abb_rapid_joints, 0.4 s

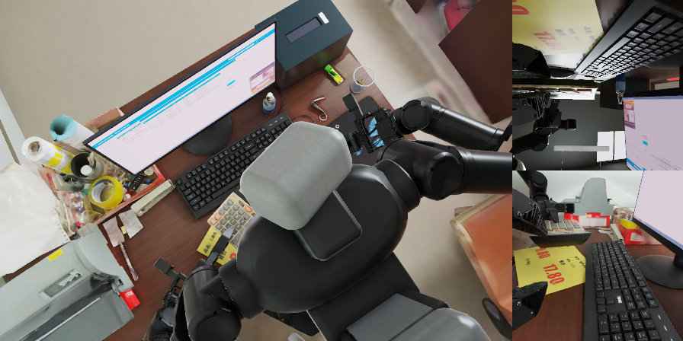R joints 55 -53 -19 -127 -97 50 16, 158 -144 143, 18 86 -47, 0 -48 -88, 60. L joints 57 52 -2 -109 90 26 -49, 117 147 112, 42 -90 -11, 6 -10 99, 16. Camera 63 93 1232, 15 -9 -98, -54 -84 0
T_ROB_R: MoveAbsJ [54.6,-53.5,-18.9,-127.1,-97.0,49.7,16.2], vmax, fine, tool0;
T_ROB_R: g_MoveTo 60.5;
T_ROB_L: MoveAbsJ [56.9,51.9,-2.3,-108.9,89.7,26.2,-48.8], vmax, fine, tool0;
T_ROB_L: g_MoveTo 15.6;

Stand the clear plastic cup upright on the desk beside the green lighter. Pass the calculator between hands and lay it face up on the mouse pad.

T_ROB_R: MoveAbsJ [42.0,-54.9,-5.4,-121.6,-97.5,52.3,20.0], vmax, fine, tool0;
T_ROB_R: g_MoveTo 59.9;
T_ROB_L: MoveAbsJ [41.9,53.8,-8.2,-109.1,89.9,36.5,-44.5], vmax, fine, tool0;
T_ROB_L: g_MoveTo 0.0;
